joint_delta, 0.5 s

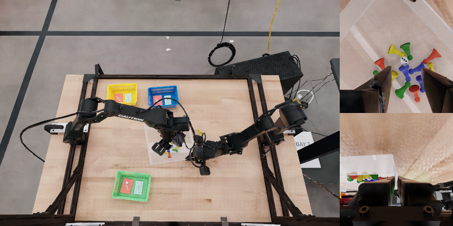R joints 16 102 31 31 5 8, -96 -73 32, -12 77 -63, -99 -13 2, 2. L joints 0 124 94 -48 10 36, -30 0 55, -17 -21 -96, -80 61 1, 29. Camera -315 5 1036, 41 1 -91, 1 -100 -1

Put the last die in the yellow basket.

R500500500500500500498 L495506476535494469486
